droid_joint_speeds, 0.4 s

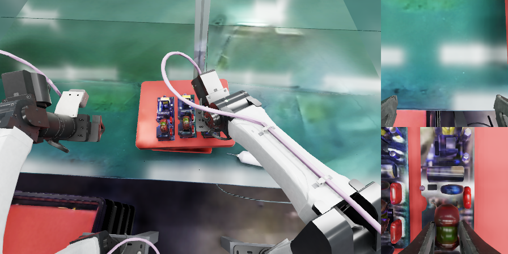R joints 29 103 83 -49 10 22, 379 -49 153, 40 4 -92, 10 -100 0, 21. L joints 19 82 71 -57 7 17, 313 313 198, 40 1 -92, 1 -100 0, 89. Camera 91 0 696, 44 2 -90, 5 -100 0

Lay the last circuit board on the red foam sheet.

[-0.01, 0.01, 0.00, 0.01, -0.01, -0.01, 0.44, 0.00, 0.00, 0.00, 0.00, 0.00, 0.00, 0.00]
